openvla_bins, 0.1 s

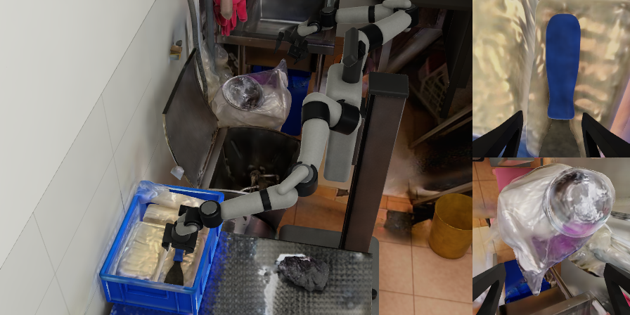R 198 -408 2373, -41 62 67, -89 -41 -17, 89. L -187 291 1858, -20 63 75, 97 22 8, 53. Base. Camera 1627, 0 -73 -69

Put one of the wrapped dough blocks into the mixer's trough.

128 128 128 128 128 128 252 128 121 125 128 123 122 153 128 128 128
